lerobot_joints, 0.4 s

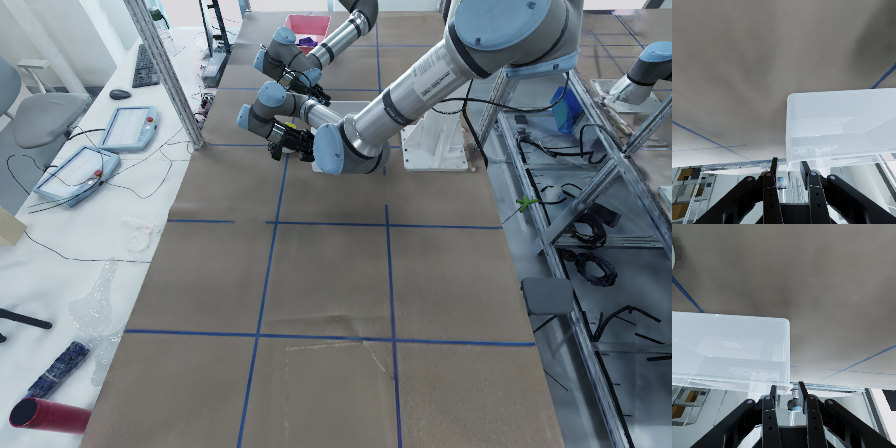R joints 45 -30 54 -150 152 -4, 442 -166 107, -82 4 -57, 0 -100 -7, 37. L joints -45 -153 -51 -32 -154 3, 444 151 107, -82 -4 -57, 0 -100 7, 37. Camera 350 1093 1018, 3 -57 -82, -100 -3 -2
{"right_j1.pos": 45.5, "right_j2.pos": -30.0, "right_j3.pos": 53.8, "right_j4.pos": -150.1, "right_j5.pos": 152.1, "right_j6.pos": -4.2, "right_grip.pos": 42, "left_j1.pos": -45.0, "left_j2.pos": -152.9, "left_j3.pos": -51.4, "left_j4.pos": -32.3, "left_j5.pos": -153.7, "left_j6.pos": 3.1, "left_grip.pos": 43}

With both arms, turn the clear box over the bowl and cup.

{"right_j1.pos": 45.3, "right_j2.pos": -30.0, "right_j3.pos": 53.1, "right_j4.pos": -149.1, "right_j5.pos": 152.2, "right_j6.pos": -3.9, "right_grip.pos": 42, "left_j1.pos": -44.6, "left_j2.pos": -153.0, "left_j3.pos": -50.5, "left_j4.pos": -33.5, "left_j5.pos": -153.7, "left_j6.pos": 2.6, "left_grip.pos": 42}
